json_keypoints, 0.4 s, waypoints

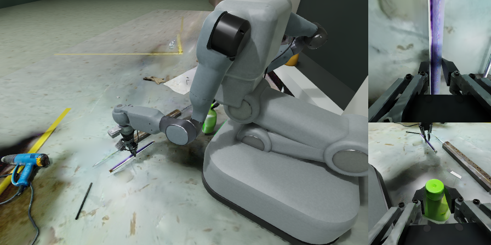R 174 -150 221, 43 68 -60, 85 -53 0, 32. L 427 300 46, 0 -1 -100, 99 -17 0, 21. Camera -209 740 877, 42 -65 -63, -84 -55 0
{"right": {"points": [122.7, -231.1, 292.3, 151.7, -135.7, 220.6, 196.1, -163.6, 220.5]}, "left": {"points": [426.4, 301.4, 166.4, 447.0, 296.4, 46.5, 406.2, 303.5, 46.3]}}

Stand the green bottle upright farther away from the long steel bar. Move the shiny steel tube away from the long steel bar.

{"right": {"points": [116.7, -335.0, 297.2, 195.4, -277.2, 226.8, 205.5, -294.4, 226.8]}, "left": {"points": [348.8, 390.8, 175.6, 357.5, 385.9, 55.6, 340.1, 395.7, 55.6]}}
